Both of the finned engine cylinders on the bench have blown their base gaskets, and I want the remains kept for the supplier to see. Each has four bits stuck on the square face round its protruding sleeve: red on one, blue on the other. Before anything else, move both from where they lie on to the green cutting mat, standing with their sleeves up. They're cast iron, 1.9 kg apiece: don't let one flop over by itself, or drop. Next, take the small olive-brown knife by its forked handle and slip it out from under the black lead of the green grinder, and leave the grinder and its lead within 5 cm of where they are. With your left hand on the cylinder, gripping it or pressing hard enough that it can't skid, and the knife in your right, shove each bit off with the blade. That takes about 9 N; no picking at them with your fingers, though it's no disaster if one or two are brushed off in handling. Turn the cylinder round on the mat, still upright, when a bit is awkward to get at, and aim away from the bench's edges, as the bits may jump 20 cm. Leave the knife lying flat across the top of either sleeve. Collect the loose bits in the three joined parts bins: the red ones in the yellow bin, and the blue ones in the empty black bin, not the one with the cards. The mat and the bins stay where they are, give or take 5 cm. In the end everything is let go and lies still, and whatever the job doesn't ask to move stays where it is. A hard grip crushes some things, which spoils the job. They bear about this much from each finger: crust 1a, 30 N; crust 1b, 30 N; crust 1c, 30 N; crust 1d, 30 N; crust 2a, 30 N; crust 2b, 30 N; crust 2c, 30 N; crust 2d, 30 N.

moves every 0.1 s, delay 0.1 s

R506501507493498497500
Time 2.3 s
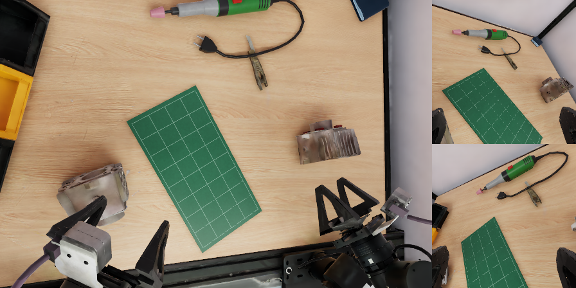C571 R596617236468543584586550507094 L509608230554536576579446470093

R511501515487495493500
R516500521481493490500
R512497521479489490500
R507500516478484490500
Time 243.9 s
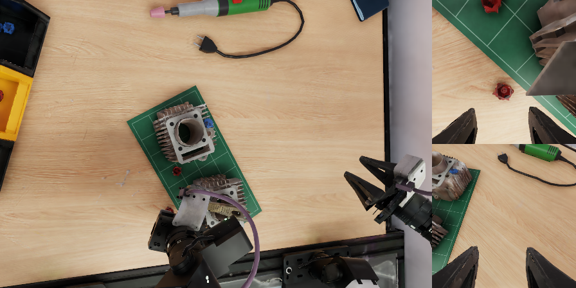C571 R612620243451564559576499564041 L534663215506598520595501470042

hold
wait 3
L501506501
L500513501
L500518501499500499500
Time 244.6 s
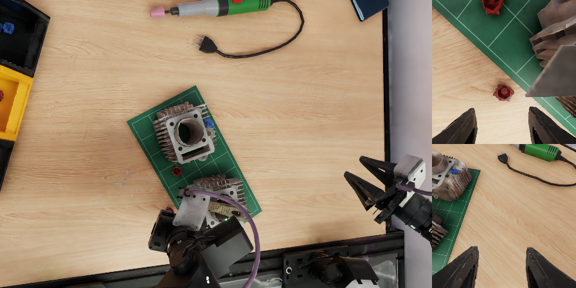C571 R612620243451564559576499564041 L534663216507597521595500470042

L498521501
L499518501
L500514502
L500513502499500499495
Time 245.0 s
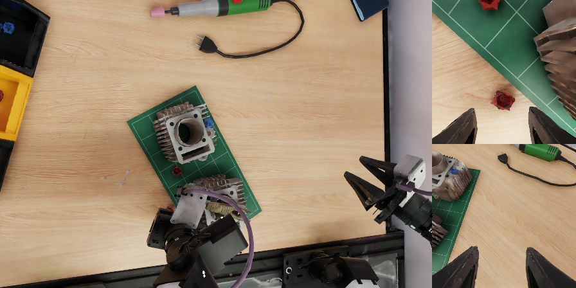C571 R612620243451564559576499564041 L534668216507597521595500470042

L499514501498500500495
L498515500498500501494
L497514500
L497511500
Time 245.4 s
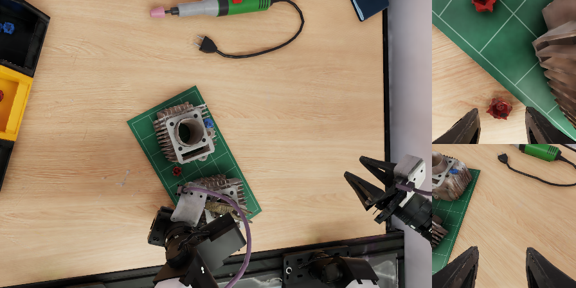C571 R612620243451564559576499564041 L535670216507597522595500470035

L497508500
L497506500498500500495
L496506500498500500495
L496506499498500501494
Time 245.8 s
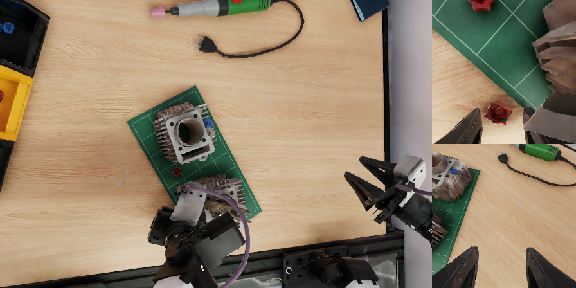C571 R612620243451564559576499564041 L535671216508597522595499470031

L496505499498500501494
L496504500498500501494
L497503500498500501494
L498503499498501500494
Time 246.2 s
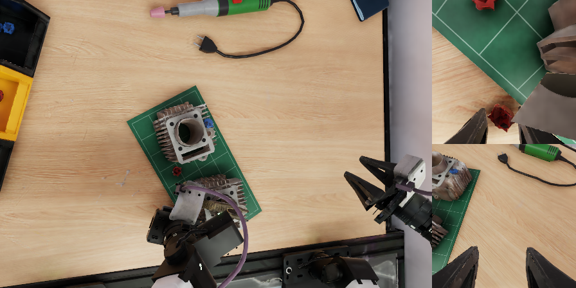C571 R612620243451564559576499564041 L534672216507597521596499471023

L499502498499501500494
L499502498499501501494
L499502498499500501495
L499502498499500501495
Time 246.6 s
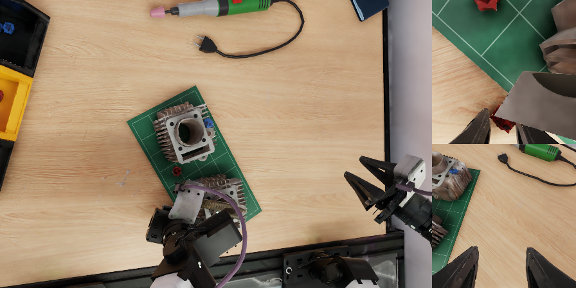C571 R612620243451564559576499564041 L534672217507598521595499470021

L499502498499500501507
L499502498
L499502498
L499502498
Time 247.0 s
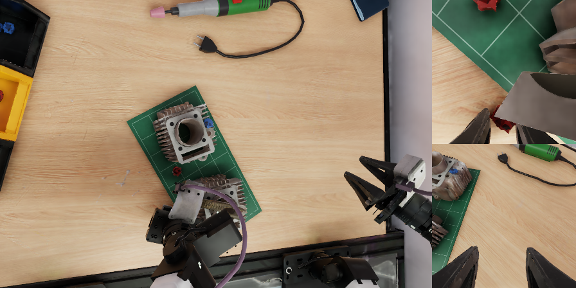C571 R612620243451564559576499564041 L534672217507598521595499470020

L499502498
L499502498
L499502498
L499502498
L499502498
L499502498
L499502498
L499502498
L499502498
L498482496
L497462493
L496439495
L497421498500500499507
L486432509
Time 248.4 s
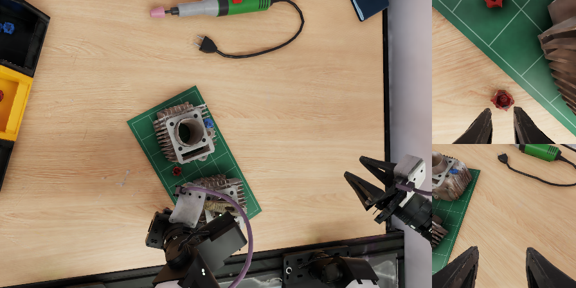C571 R612620243451564559576499564041 L534660216508598520595499470017

L470454514
L500500500500500500507
L500500500500500500500
L511501495
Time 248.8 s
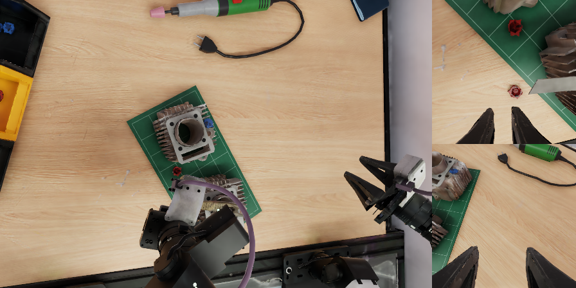C571 R612620243451564559576499564041 L532653219508598520596498471013

L502494501
L501492503502498497500
L501492503502498497500
L501492503502499497500
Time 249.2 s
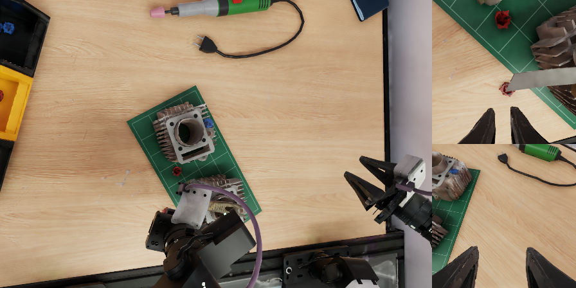C571 R612620243451564559576499564041 L532654218508598519595498470013

L503500500502498498530
L504506497502499498530
L504512495502499499519
L503513495
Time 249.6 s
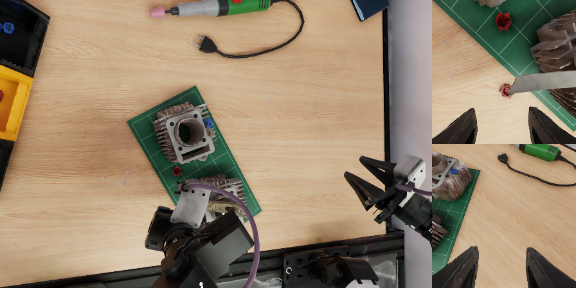C571 R612620243451564559576499564041 L531655218509598520596497472042

L506511495
L506510497
L505510497
L504510497
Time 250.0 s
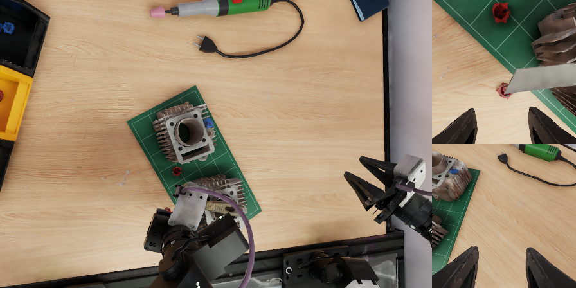C571 R612620243451564559576499564041 L532658217510597520596496472042

L504511497
L504510498
L503507499
L502505500
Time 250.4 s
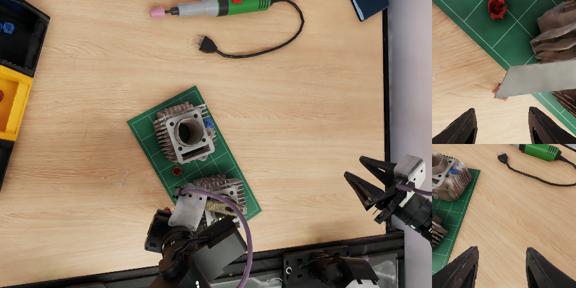C571 R612620243451564559576499564041 L533660216511597520596495472042

L501503500
L501503499
L500503499
L500503499
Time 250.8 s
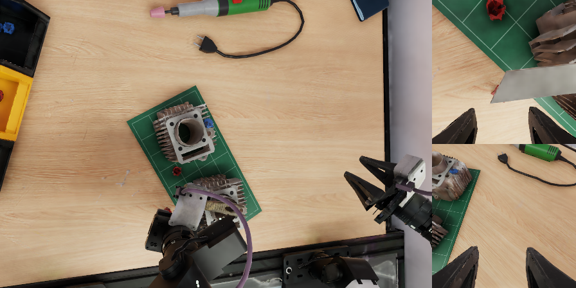C571 R612620243451564559576499564041 L533660216511597521596495472042

L500503499
L500502500
hold
hold
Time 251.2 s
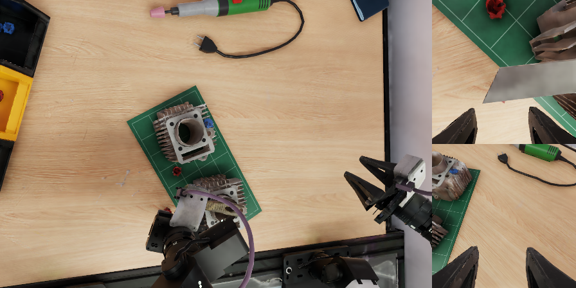C571 R612620243451564559576499564041 L533661216509597522596497472042

hold
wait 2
L501498505505503497500
L502497510510507494500
L502497515515510492500
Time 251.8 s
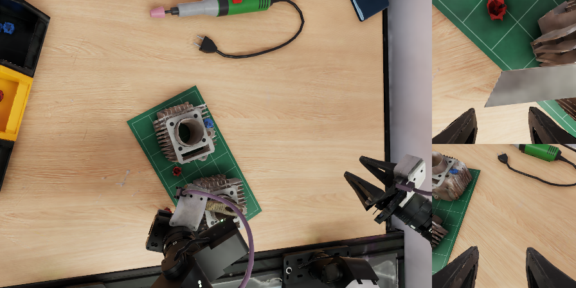C571 R612620243451564559576499564041 L533662216509597523596497472042

L505493520518513489500
L509490525521514487500
L511489528522515486500
L511489530523515486500
